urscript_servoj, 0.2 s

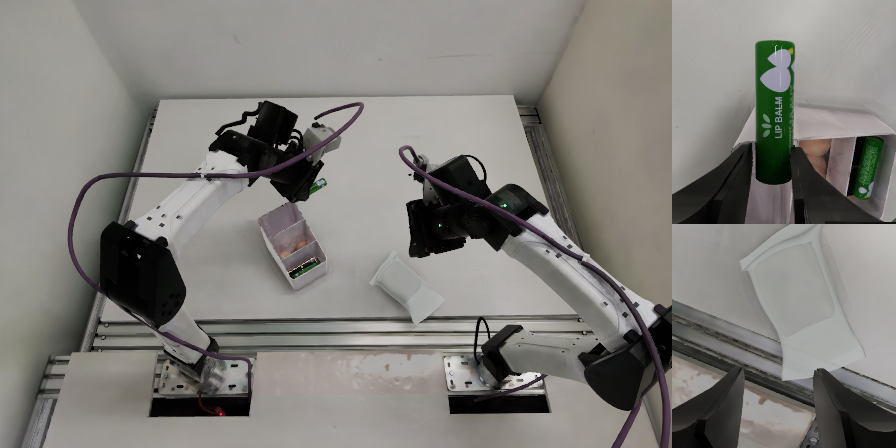R joints 33 68 67 -60 -2 20, 197 -142 203, 38 32 -87, 32 -93 -20, 38. L joints -28 94 85 -47 14 20, 339 92 195, 35 -47 -81, -79 -61 1, 19. Camera -175 21 939, 50 0 -86, -1 -100 -1
servoj([0.5828, 1.1808, 1.1620, -1.0423, -0.0434, 0.3434]) # right
rq_move(149) # right
servoj([-0.4831, 1.6440, 1.4888, -0.8288, 0.2460, 0.3429]) # left
rq_move(200) # left

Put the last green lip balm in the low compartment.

rq_move(148) # right
servoj([-0.5623, 1.5890, 1.5303, -0.9354, 0.1899, 0.3134]) # left
rq_move(255) # left
